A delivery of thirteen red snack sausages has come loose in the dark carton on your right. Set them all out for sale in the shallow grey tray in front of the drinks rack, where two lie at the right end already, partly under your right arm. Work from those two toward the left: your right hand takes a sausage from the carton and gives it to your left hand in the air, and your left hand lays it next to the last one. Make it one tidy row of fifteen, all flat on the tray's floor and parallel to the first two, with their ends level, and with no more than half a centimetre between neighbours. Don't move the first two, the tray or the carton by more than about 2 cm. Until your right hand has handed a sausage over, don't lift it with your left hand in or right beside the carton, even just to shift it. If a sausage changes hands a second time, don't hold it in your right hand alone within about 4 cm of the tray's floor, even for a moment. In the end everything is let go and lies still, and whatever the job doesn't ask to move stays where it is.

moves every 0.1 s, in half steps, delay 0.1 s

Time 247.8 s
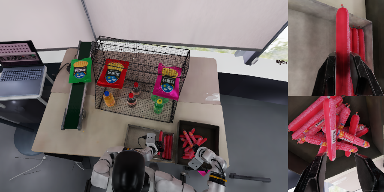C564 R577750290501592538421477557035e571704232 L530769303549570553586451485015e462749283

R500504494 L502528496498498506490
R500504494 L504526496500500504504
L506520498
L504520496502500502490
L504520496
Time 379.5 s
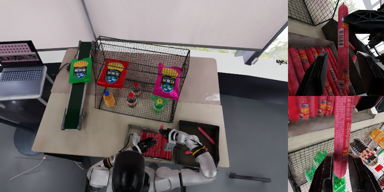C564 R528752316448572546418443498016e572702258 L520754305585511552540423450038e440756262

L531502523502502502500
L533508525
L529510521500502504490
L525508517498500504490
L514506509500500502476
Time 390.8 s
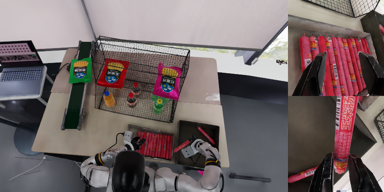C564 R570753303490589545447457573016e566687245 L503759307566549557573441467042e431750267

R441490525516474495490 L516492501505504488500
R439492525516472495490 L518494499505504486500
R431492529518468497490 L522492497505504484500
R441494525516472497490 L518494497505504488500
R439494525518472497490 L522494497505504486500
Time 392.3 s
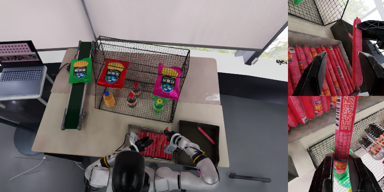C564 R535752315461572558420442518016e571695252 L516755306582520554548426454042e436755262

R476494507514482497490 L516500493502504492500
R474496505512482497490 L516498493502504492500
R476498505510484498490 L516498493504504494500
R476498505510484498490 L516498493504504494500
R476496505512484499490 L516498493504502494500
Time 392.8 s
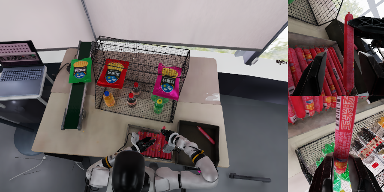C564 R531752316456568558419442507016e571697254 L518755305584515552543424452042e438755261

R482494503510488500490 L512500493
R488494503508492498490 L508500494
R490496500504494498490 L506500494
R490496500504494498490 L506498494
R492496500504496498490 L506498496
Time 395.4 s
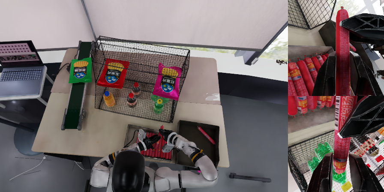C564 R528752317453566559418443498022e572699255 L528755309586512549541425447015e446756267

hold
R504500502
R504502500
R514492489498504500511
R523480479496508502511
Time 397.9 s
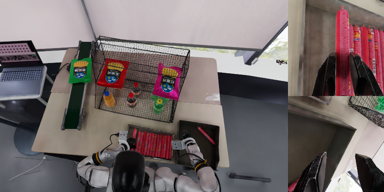C564 R565751311507577564479439576036e565686243 L490771308543571556589457486015e427748266

R570516493488546511500 L500530502500498504490
R570516493488546511500 L500526502
R570514491490546510500 L496518502500498504504
R570512493490546510500 L494510502
R570514493490546510500 L494506502500498502490
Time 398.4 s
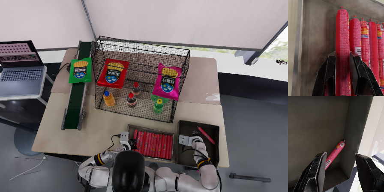C564 R578754310519583553511445583036e567689246 L490776308542571556589458486015e429749265

R570514493490546508500 L494506500
R568512493490546508500 L494506500500498502504
R566510493490546508500 L494506500
R564508493492546508500 L494504502500498502490
R562508493492546506500 L496504502
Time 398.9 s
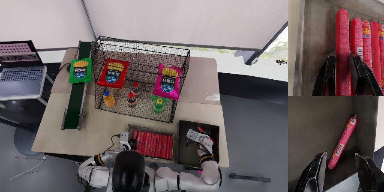C564 R591759308527589537542454579036e570694250 L490776308542571557590458486015e428749264

R544504494494532504500 L496502500500500500504
R540502496496528504500 L496502500
R536502496496528504500 L498502500500500502490
R534504496496528504500
R528498495498520502500 L498502500500500502504
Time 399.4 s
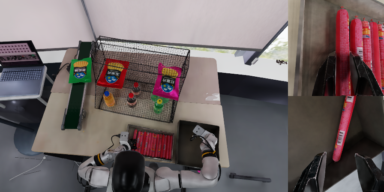C564 R600761308530592525561461569036e572699255 L490776309542571557589457486015e428749264

R524498497498516500500
R520498499498516502500 L498502500500500500490
R522500499498518502500
R526498497498518500500 L498502500500500500504
R524500497498518500500
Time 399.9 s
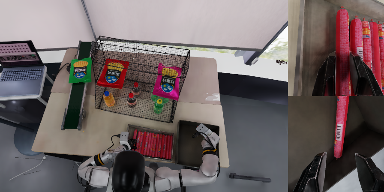C564 R603763307529594519571465561036e572702258 L490776309543571557589458486015e428749264

R522498497498514498500 L498502500500500500490
R516494497498508498500
R512492499 L498502500500498502504
R508494502
R508494502 L498502500500498502490
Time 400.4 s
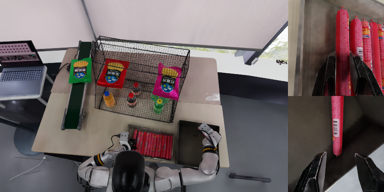C564 R605763307530594515576467557036e572704260 L490776309543570557589458486015e428749264

R506494502
R506496500 L500500498498500500504
R504498500
L500500498498500500490
hold
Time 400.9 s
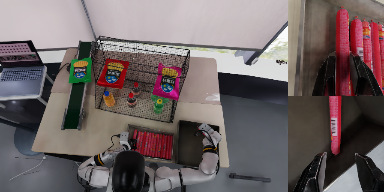C564 R606763307531594515575466557036e572704260 L490776309542570557590458486015e428749264

L500500500500500500504
hold
R502506502496500500492 L498498492500498500490
R504512504490498500492 L497494484
R508524504484498501500 L499494486500498500507
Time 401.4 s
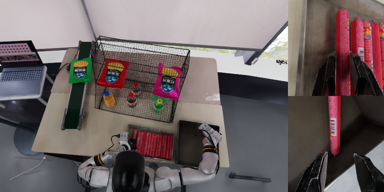C564 R606763307530594514575467557031e572705261 L489776308541571557590458487015e428749264

R512530499478498499500 L504494490
R514532497478500499500 L508494494502502498514
R516528493478500499500 L512494495502504496505
R514526491478500499500 L510494496
R512524491480500499500 L510496496
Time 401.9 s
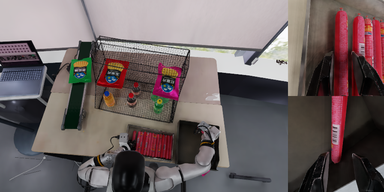C564 R607769309529596501574477563029e570711269 L489776307539571558591459489022e428750263

R514524489488500497500 L512490495
R516528489494500498500 L514486495
R514528491 L520484495502504496508
R512526493 L528484497502504494508
R508514492498500498493 L528486497502504494500
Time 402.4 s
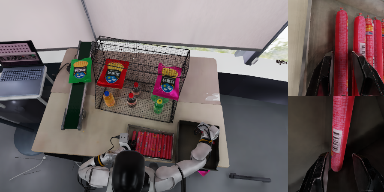C564 R609775309529596496574480565029e567716274 L489776307538572558591461489026e429750263

R504508492498500498493 L524488497502504494500
R502504492498500498482 L518490497502504494500
R500504492498502498485 L514490497502504494500
R502504492498502498492 L510488500502504494500
R500504494498500500492 L508486500504504494500
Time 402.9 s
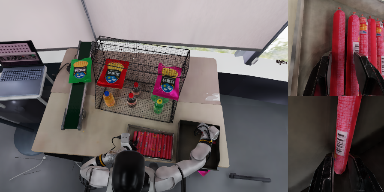C564 R609776308530595496574480565016e568717274 L491775306538572557591461489028e430751264

R496486490500500500492 L508478506504504494500
R491468486 L511468512504502494500
R481450489512500499490 L510456508505508486500
R474440493524500501490 L508448504507514478500
R476430499534500500490 L508442500511518467510
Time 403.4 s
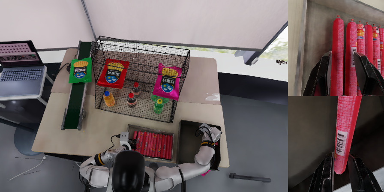C564 R610768305532595499574475563016e570711268 L490771308540571558591460487028e429749266

R472432507536498504490 L512438497510522461510
R478460511524496505490 L512452497509516470505
R480488511510496506490 L514466499507508482500
R486502509 L516480499503504488500
R494502502 L512486499504502492500
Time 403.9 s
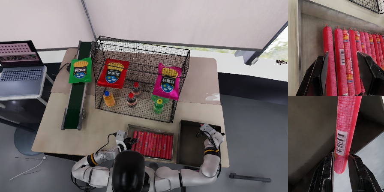C564 R607758305532593515573465559016e572701257 L489764308555562556582447478037e422744264

R496502502 L510488502504502494500
R496500502 L510486502504502494500
L508490500502502496500
L506492500
L502496502
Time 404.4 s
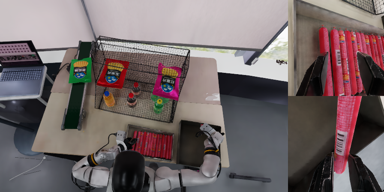C564 R607758305531594516573465559016e572701257 L490763307557560556581446477037e422744264

L502498500
L500498500
hold
hold
hold
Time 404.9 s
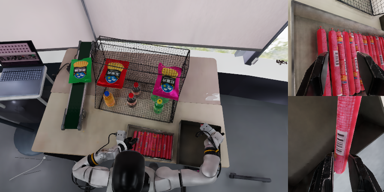C564 R606758305531594516573466559016e572701257 L491762308558559556580445476037e422744264

hold
L488504497496500508463
L478504493493498516463
L472516491487496525479
L473526489483496529500
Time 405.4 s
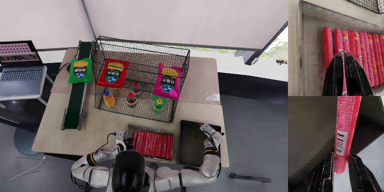C564 R606758305531594516573466559016e572701257 L488763307553564556584450479001e422743265

L478542491483496531500
L482552491481496531500
L490552492487496523500
L494548494493498512500
L496540498
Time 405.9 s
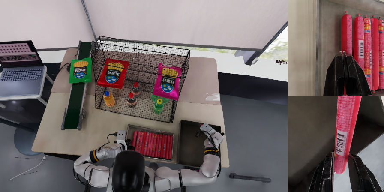C564 R606758305531594516573466559016e572701257 L484771306538579549592465486000e424744269

L498532500
L504518500
L510510500
L512506497
L512504497
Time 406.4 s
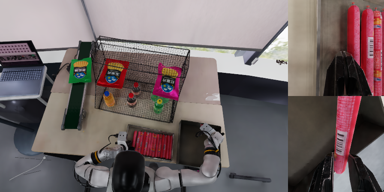C564 R606758305531594516573466559016e572701257 L485776305537579549593466486000e425746268

L512502499
L512502499
L512502499
L512502499
L508502500
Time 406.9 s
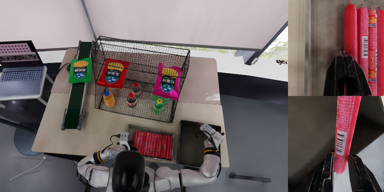C564 R606758305531594516573466559016e572701257 L488776305536579549593466486000e427747268

L502504500
L500498500
L498494500
L496476500
L494458500
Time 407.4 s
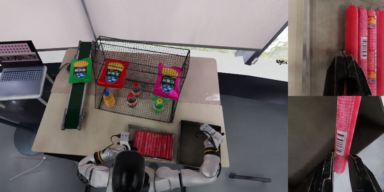C564 R606758305531594516573466559016e572701257 L488775305536579549593467486000e428747269

L502454502505502488538
L510460504509504478538
L518466507513504471526
L522466509515506469507
L523470511517504471500
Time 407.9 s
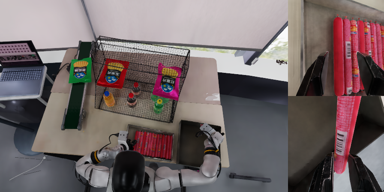C564 R606758305531594516573466559016e572701257 L489767306547572552588456482037e425745268

L523472511517504471500
L514482509513502481500
L506490506508500490500
L502496504
hold
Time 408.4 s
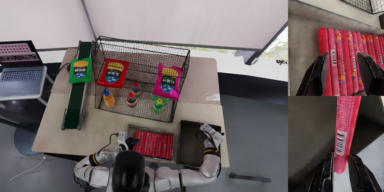C564 R606758305531594516573466559016e572701257 L493763307558559556580445476037e424746265

hold
hold
R490498502502492496490 L504498502502502498500
R480494505506482494490 L508494502502502494500
R466490508510470492490 L514490501504504490500
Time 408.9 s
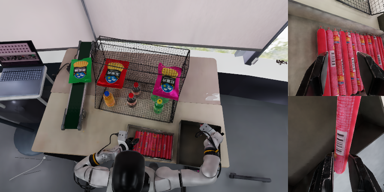C564 R606758305532593517571464560016e572700256 L493762307559558556579444475037e424746264

R455490512512460489490 L518488501505504488500
R445492513512456489490 L520488501507506486500
R439494513510456490490 L522488501507506484500
R437494513510456490490 L526488499507506484500
R435494513510456490490 L528488499507506484500
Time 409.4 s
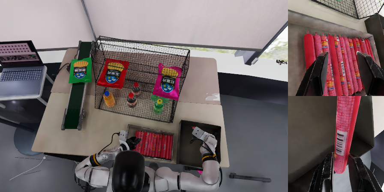C564 R596755307533588534549453574016e570694250 L497759308567548557572437470037e425747263

R436494511509456488490 L530490497507506486500
R434494511509456486490 L530492497507506486500
R434496511509456486490 L532492495505506484500
R432496511509454486490 L532494495505506484500
R432496511509454488490 L534496492507508484500
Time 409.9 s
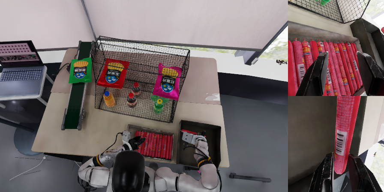C564 R582752310527582551518443580016e567689246 L504756307574536556562431463037e429750262

R430496509509456488490 L536496492507508486500
R430496509509456488490 L538496490507506486500
R430498507509456486490 L540496490505506484500
R430498509511456485490 L542498490507508484500
R430496509511456485490 L541500488507508486500
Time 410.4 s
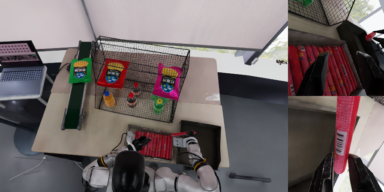C564 R568751312515575565486437576016e566687245 L512755307581523555551426456037e434754261

R432496509511456485490 L543500486507508486500
R432498509511456487490 L545500486507508484500
R432500509511456487490 L532502489504506490500
R432500509511456487490 L516504491
R434500507511454485490 L506500492
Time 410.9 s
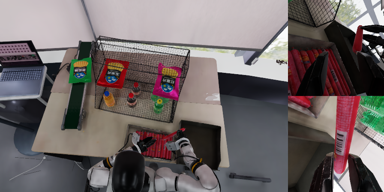C564 R554750314500568574457433561016e567688246 L519754305584512552542424451037e439756260

R436500507511454485490 L506498492
R438500505509454488490 L506498492
R438502505509456488490 L506498492
R442504503509456488490 L504498494
R450506502509458488490 L502498496
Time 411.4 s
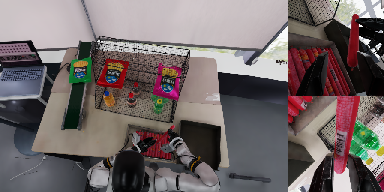C564 R541749316481562576434434537016e569691248 L520755305585512552541424450037e440756260

R466504500506470490490
R470504499506474492490
R472506499506474492490
R474506499506474494490
R480504499504480496490
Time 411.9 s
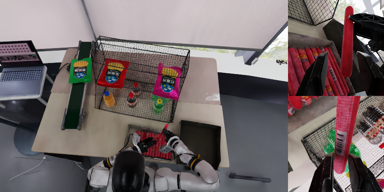C564 R534750317469560574423438518016e570694251 L520754304585512551541423450037e440756260

R480504497504480496490
R478504497506478494490
R476504499506476494490
R478504499506476494490
R484502499504484498490
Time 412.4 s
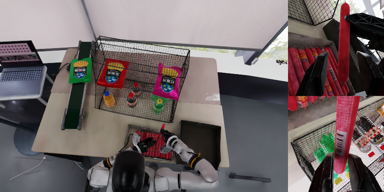C564 R530751317461559571419442504016e571696252 L520754304585512551541423450037e440756260

R490500498502492498490
R492498498
R492500498
R494500498
R494500498
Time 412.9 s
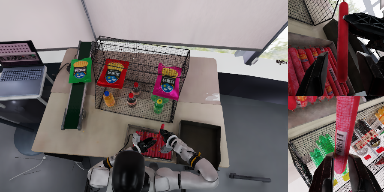C564 R530751317459559570418443500016e571697252 L520754304585512551541423450037e440756260

R496500498
hold
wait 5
L512500507502502502500
L523500515
L531504521502506504500
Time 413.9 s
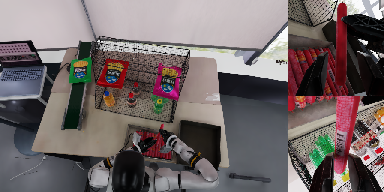C564 R529751317458559570418443499016e571697253 L521754305585511551540424449037e441756261

L531510523502506506500
L529510519500506504491
L525510517500502502491
L515508511500500502476
L504506506500500502480
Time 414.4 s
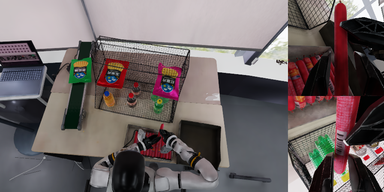C564 R529751317458559570418443499016e571697253 L528755309587511548539425447025e446757266

L500500504500500502490
L500498502502500500494
L500498502502500500494
L500498502502500500494
R500500500500500502514
R500500500500500502509
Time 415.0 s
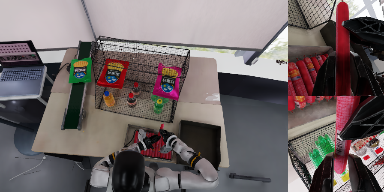C564 R529751317458558570418443499017e571697253 L528755309587512548540425447016e446757267

R500500500500500500505
hold
hold
hold
R510494492500500500512
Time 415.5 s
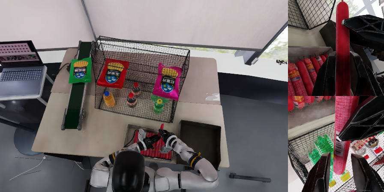C564 R529751317458558570418442499025e571696252 L528755309587512548540425447015e446757267

R519486483500500500512
R535484476498500502506 L482504503498496508490
R543488472 L464506504497494516490
R549494478 L440508505493490524504
R551498486 L428510501489488529500
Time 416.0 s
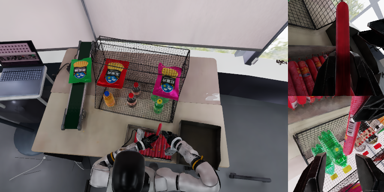C564 R535747314458558570418443497036e568690248 L524756310584518551547428448015e443756267

R540502490 L440508501491490522490
R546504494 L440508499491490522490
R554504494 L430514499489486529504
R548504496 L444512499491488524500
R528504495 L444512497491488526490
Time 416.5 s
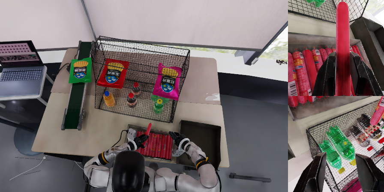C564 R545747312457557570419441498036e566687246 L509759311573538557566438457015e434752267

R512504495 L434518499489486533490
R506504496 L426522497488484539504
R506504498 L430522495488482539500
R506504498 L438522493488482541490
R506504498 L442524493490482541490
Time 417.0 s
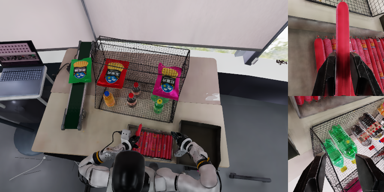C564 R547747312457557570419441498036e566687246 L495763310553559560584455470015e429748268

R506504498 L454526492490484541504
R504502498 L459528488488484539500
L469534485489488533490
L475538483491490524490e506502502
Re504508492 L481534489495492518504e500500500
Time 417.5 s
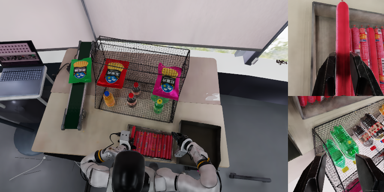C564 R547748312457558569419441499036e566687246 L486768308529574560596478482015e430748271

Re504508492 L488528493498494510500
R500504498 L492526496498496506490
R500508496 L496522498
R498498504 L496520498500498502504
R496496504 L496520496
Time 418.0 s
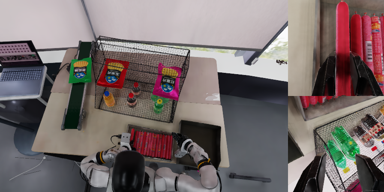C564 R548748311458558569419442500036e567688245 L485774306523577559597483484015e431749270

R498496502 L496520496500498502490
L496518498
L496512500500498502504
L496508500
L496504500498500502490
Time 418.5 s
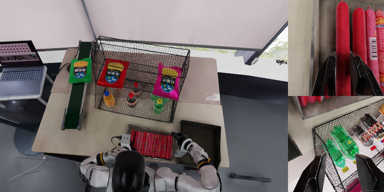C564 R547748312457558569419441499036e567688245 L485776306523577560597483484015e430750268

L496504498
L496504498498500502504
L496504498
L496504500500498502490
L496504500
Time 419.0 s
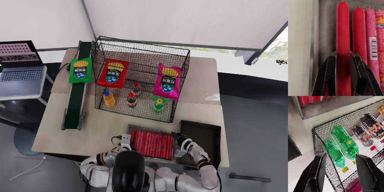C564 R547747312457558569419441499036e567688245 L485777306523577560597483484015e430750268

L498502500500500500504
hold
L498500500500500500490
hold
L498500500500500500504
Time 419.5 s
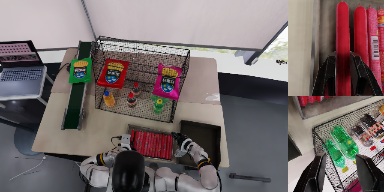C564 R547747312457558569419441499036e567688245 L485777306523577560597483484015e430750268

L502498494500500500507
L504496490
L506494490500502500514
L508494494500502500505
L506496496
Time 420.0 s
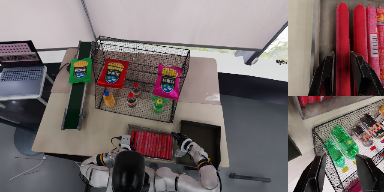C564 R547747312457558569419441499036e567688245 L485777305522577560598484485022e431750268

L508498498
L508486498
L506474498
L506470496
L506472496
